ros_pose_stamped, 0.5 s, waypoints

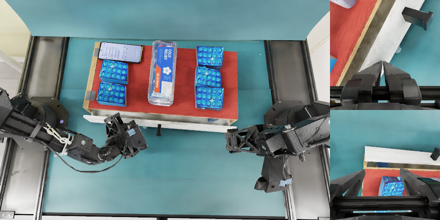R -68 -214 191, 15 17 -97, -14 98 15, 62. L -8 120 52, 59 -35 -73, -79 -44 -42, 0. Camera -163 5 806, 28 0 -96, 2 -100 1
right_pose: {position: {x: -0.0679, y: -0.2145, z: 0.1905}, orientation: {x: -0.063, y: 0.991, z: 0.083, w: 0.081}}
right_gripper: {position: 0.0620}
left_pose: {position: {x: -0.0080, y: 0.1203, z: 0.0521}, orientation: {x: -0.765, y: 0.529, z: -0.367, w: 0.023}}
left_gripper: {position: 0.0000}

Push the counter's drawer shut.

right_pose: {position: {x: -0.0678, y: -0.2145, z: 0.1906}, orientation: {x: -0.063, y: 0.991, z: 0.083, w: 0.081}}
right_gripper: {position: 0.0634}
left_pose: {position: {x: 0.0251, y: 0.1199, z: 0.0514}, orientation: {x: -0.767, y: 0.524, z: -0.368, w: 0.031}}
